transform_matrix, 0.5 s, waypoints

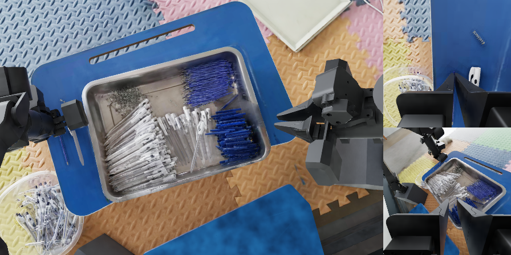R 169 -91 273, 37 67 -65, 70 -66 -29, 13. L 383 335 15, 14 0 -99, -5 -100 -1, 0. Camera 137 81 761, 16 -7 -98, -38 -92 0
right matrix: 0.618 0.696 0.366 0.169 0.344 -0.658 0.670 -0.091 0.707 -0.288 -0.646 0.273; gripper: 0.013
left matrix: 0.990 -0.046 0.136 0.383 -0.047 -0.999 0.003 0.335 0.136 -0.009 -0.991 0.015; gripper: 0.000

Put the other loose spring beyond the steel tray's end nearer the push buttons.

right matrix: 0.617 0.697 0.365 0.169 0.346 -0.657 0.670 -0.090 0.707 -0.287 -0.646 0.273; gripper: 0.014
left matrix: 0.990 -0.046 0.136 0.383 -0.047 -0.999 0.003 0.335 0.136 -0.009 -0.991 0.024; gripper: 0.013
